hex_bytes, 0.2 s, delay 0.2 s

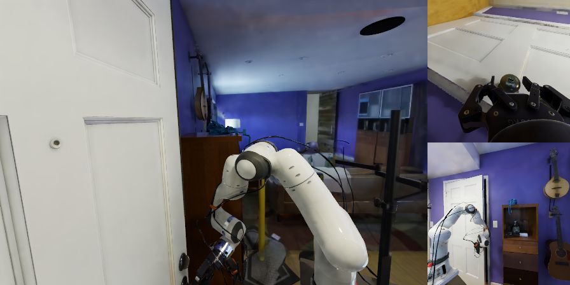R -104 694 614, -65 39 -65, -9 -89 -44, 76. Camera 108, 0 14 99, 100 4 0

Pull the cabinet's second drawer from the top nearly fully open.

7FC8007CF800800800211
